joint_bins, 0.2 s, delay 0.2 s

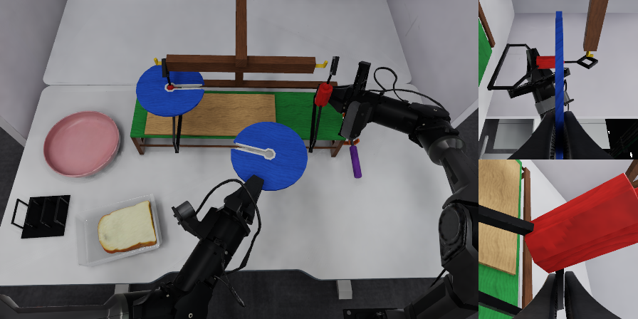R joints -9 108 -76 -93 -60 4, 479 -195 261, 56 79 -25, 51 -9 85, 5. L joints -78 84 -44 -62 -58 -44, 230 -31 324, 85 -52 0, 0 0 100, 5. Camera 13 6 849, 45 -2 -89, -1 -100 2

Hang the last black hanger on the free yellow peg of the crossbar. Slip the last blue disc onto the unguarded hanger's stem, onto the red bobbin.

133 127 130 132 133 128 0 128 129 127 128 128 128 0
